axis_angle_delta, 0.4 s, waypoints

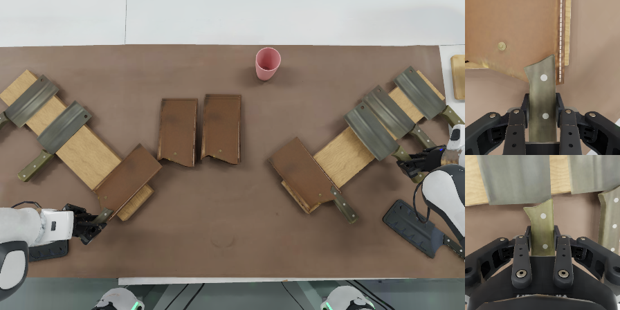R 507 -543 74, 12 7 -99, 52 -85 0, 34. L 326 407 61, -9 -26 -96, -67 -70 25, 32. Camera 436 -8 860, 12 0 -99, -1 -100 0

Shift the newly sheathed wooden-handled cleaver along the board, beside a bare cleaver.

right position: 0.0 0.0 0.0; gripper: 0.0
left position: 3.8 1.7 3.3; rotation: -0.76 0.65 -0.02 18.8; gripper: 0.0
